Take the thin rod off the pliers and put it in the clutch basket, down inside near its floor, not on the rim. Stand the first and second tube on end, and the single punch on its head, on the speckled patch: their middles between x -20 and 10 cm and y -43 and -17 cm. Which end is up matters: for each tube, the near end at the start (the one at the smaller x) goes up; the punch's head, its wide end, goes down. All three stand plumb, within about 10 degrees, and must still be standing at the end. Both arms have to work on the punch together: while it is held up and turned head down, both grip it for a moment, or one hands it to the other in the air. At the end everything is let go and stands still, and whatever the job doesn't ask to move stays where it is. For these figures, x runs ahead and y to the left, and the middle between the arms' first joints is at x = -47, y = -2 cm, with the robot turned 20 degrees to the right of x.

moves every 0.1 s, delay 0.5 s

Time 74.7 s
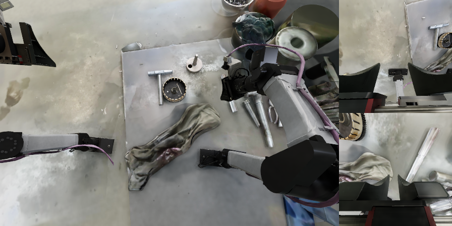C578 R560640299467591525588519544026 L391586313505588546600498493087

R534494493517499503500
R522492498515497501500
R521494499516496500506
R526496498518497499506
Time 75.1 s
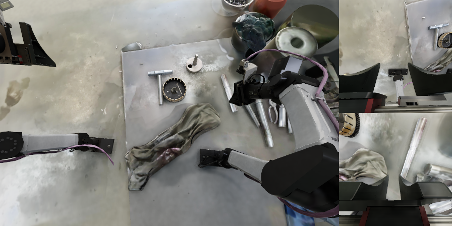C578 R571640296464587533588520542030 L391586313505588546600498493087

R532498496519499499500
R522497499516497498500
R516499501515496498500
R514502502513496498500
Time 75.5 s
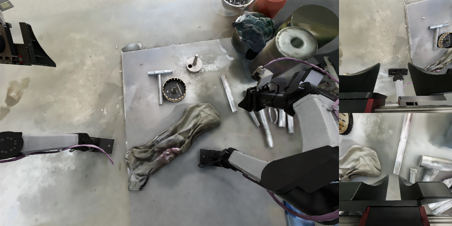C578 R581641292463582543590519539032 L391586313505588546600498493087

R514504500512497498500
R511504501511496498500
R508503502509496499500
R506502503508497499500
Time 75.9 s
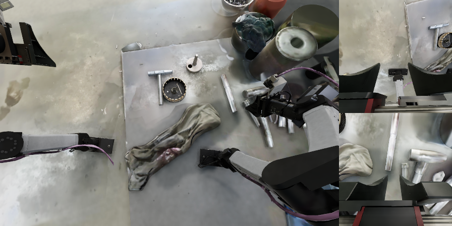C578 R591643289466577555592513538036 L391586313505588546600498493087

R505501503508497499500
R505501502507497499500
R505501503507497499500
R506501503507498499500
